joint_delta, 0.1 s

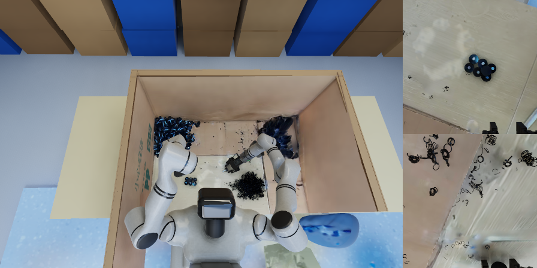R joints 51 100 -127 -24 -76 -76 237, 303 -133 18, -23 49 -84, -91 -42 0, 34. L joints -131 -91 65 -96 130 33 4, 300 155 150, 0 1 -100, -37 93 1, 32. Camera 40 57 1237, 37 -2 -93, -1 -100 2

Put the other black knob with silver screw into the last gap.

R501503501506501500496501
